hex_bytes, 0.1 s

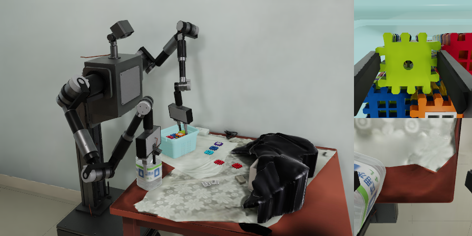R -117 702 1312, 1 100 1, -36 1 -93, 82. L 37 778 1906, 14 98 15, 71 1 -71, 43. Camera 881, 0 34 94, 100 0 0

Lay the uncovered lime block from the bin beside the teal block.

80080080080080080000D80E8037987F87E77F88D7
